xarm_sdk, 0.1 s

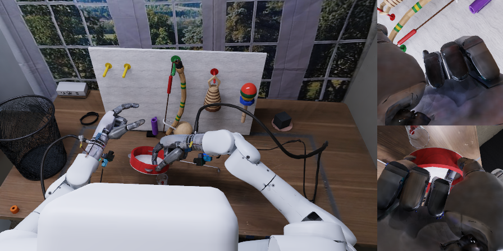R 434 74 175, -44 53 -73, -89 -32 31, 5, tips -38 -161 222, -37 -173 222, -17 -149 123, 4 -150 118, 19 -160 112. L 587 134 262, 32 -94 -14, 94 34 -8, 72, tips -77 120 226, -81 207 224, -34 144 125, -13 145 122, 3 153 114. Camera -144 -37 954, 71 0 -71, 0 -100 0
right.set_servo_cartesian([433.6, 74.5, 174.9, 156.8, 37.9, -84.9])
right.set_gripper_position(49)
right.move_thumb(-38.1, -160.9, 222.0)
right.move_index(-37.3, -173.4, 221.6)
right.move_middle(-16.7, -148.7, 122.8)
right.move_ring(3.8, -149.8, 117.8)
right.move_little(18.8, -159.9, 111.7)
left.set_servo_cartesian([587.1, 134.4, 261.8, -149.3, 80.7, 140.2])
left.set_gripper_position(648)
left.move_thumb(-77.1, 119.9, 225.6)
left.move_index(-80.8, 207.0, 224.5)
left.move_middle(-34.5, 144.2, 124.5)
left.move_ring(-12.6, 144.6, 121.8)
left.move_little(3.3, 152.6, 113.5)

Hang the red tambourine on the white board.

right.set_servo_cartesian([456.4, 15.2, 178.9, 147.9, 39.9, -97.0])
right.set_gripper_position(0)
right.move_thumb(-38.0, -160.8, 222.0)
right.move_index(-37.2, -173.0, 221.5)
left.set_servo_cartesian([566.1, 107.5, 248.9, -205.9, 72.5, 82.3])
left.set_gripper_position(528)
left.move_thumb(-74.0, 127.7, 225.7)
left.move_index(-76.6, 197.8, 225.5)
